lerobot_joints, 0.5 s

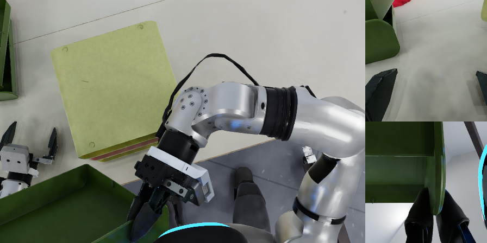R joints -131 -48 84 -4 -43 -33 -64, 82 86 367, -78 62 -2, -51 -63 59, 3. L joints -8 44 24 33 -22 -13 -48, 307 321 24, 93 -29 -25, -33 -93 -14, 82. Camera 132 16 824, 16 -3 -99, -19 -98 0
{"right_j1.pos": -131.2, "right_j2.pos": -48.1, "right_j3.pos": 84.0, "right_j4.pos": -3.7, "right_j5.pos": -43.4, "right_j6.pos": -32.9, "right_j7.pos": -63.9, "right_grip.pos": 4, "left_j1.pos": -8.4, "left_j2.pos": 43.7, "left_j3.pos": 23.6, "left_j4.pos": 32.6, "left_j5.pos": -22.1, "left_j6.pos": -12.8, "left_j7.pos": -48.4, "left_grip.pos": 100}

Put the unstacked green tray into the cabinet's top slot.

{"right_j1.pos": -139.2, "right_j2.pos": -55.1, "right_j3.pos": 88.2, "right_j4.pos": -4.3, "right_j5.pos": -39.6, "right_j6.pos": -49.5, "right_j7.pos": -58.0, "right_grip.pos": 0, "left_j1.pos": -8.4, "left_j2.pos": 43.7, "left_j3.pos": 23.6, "left_j4.pos": 32.6, "left_j5.pos": -22.1, "left_j6.pos": -12.8, "left_j7.pos": -48.4, "left_grip.pos": 100}
